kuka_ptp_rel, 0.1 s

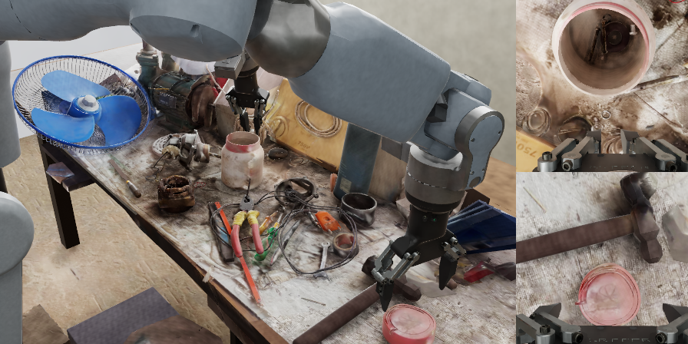R joints -133 -23 70 67 25 -4 -59, 441 -579 66, 0 0 -100, 97 -25 0, 100. L joints -32 -87 85 -62 2 6 68, 596 -22 75, 24 13 -96, -52 85 -1, 21. Camera -109 -893 627, 55 66 -51, 77 -64 0

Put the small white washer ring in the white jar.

R: GRIP(99.6)
L: PTP_REL {A1 0.30, A2 -0.06, A3 0.12, A4 0.20, A5 0.19, A6 0.07, A7 -0.33}
L: GRIP(21.3)
